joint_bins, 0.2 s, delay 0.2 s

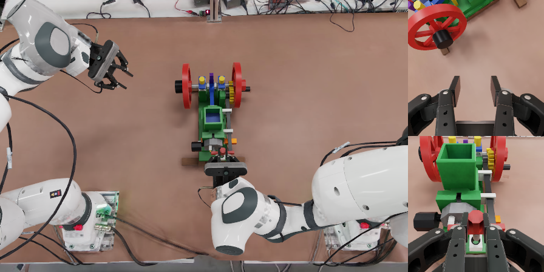R joints 70 13 25 -128 -71 107 140, 182 -16 199, 85 -1 -52, -1 -100 1, 20. L joints 16 -21 -28 -139 -41 118 131, 423 320 300, -1 -42 -91, -86 47 -21, 43. Camera -47 30 1042, 33 2 -94, -1 -100 -3

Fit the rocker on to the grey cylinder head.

129 130 127 128 127 128 130 0 128 128 128 128 128 128 128 125
